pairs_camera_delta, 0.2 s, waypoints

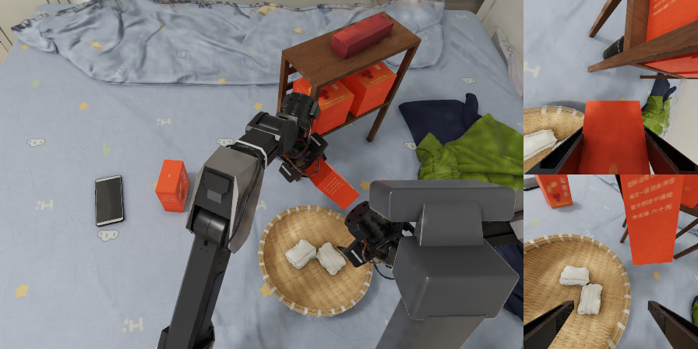R 208 138 757, -17 4 98, 74 -65 16, 81. L 127 -21 804, 48 23 84, 68 -71 -19, 49. Camera 876, 2 -53 -85

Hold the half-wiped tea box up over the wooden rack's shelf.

R: position x=+4 y=-11 z=-29 rotation rx=+9.9 ry=-3.0 rz=+0.5 grip=+1 | L: position x=+2 y=+21 z=-24 rotation rx=-2.5 ry=-1.2 rz=+2.5 grip=-43
